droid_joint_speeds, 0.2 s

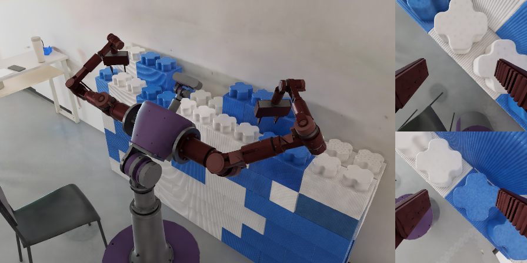R joints 97 40 -27 -99 124 74 -1, 587 -313 1075, 30 32 -90, 71 -70 -1, 77. L joints -81 2 0 -100 -75 109 -49, 531 796 1051, 30 31 -90, 71 -71 -1, 78. Base. Camera -781 -1003 2030, 63 53 -56, 64 -76 0

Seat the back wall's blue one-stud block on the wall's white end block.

[0.01, 0.53, 0.26, 0.39, 0.20, 0.06, 0.19, 0.15, -0.05, 0.04, -0.03, 0.01, -0.02, 0.09, 0.00, 0.15, 0.000, 0.000, 0.00]
